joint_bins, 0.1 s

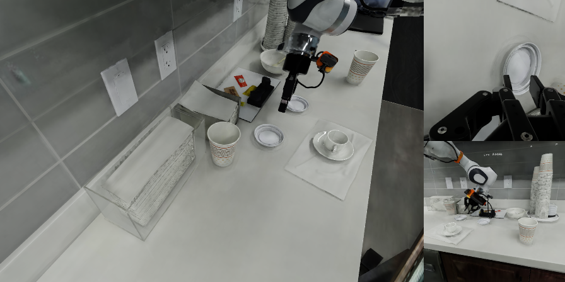R joints 7 32 -18 -96 40 100 -51, 582 42 77, -27 55 -79, -33 72 61, 26. Camera 271 601 576, 51 -43 -74, -64 -77 1

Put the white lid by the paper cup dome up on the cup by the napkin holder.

127 131 128 131 129 127 128 77
